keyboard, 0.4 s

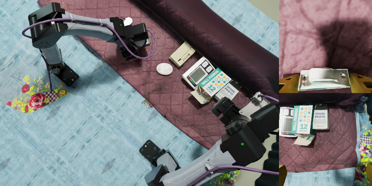R 306 734 46, 30 89 33, 74 0 -67, 93. L -40 1014 366, 16 98 9, 33 3 -94, 57. Camera 1038, 0 99 16, 100 0 0

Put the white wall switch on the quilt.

L> d16 r36 s36 x5
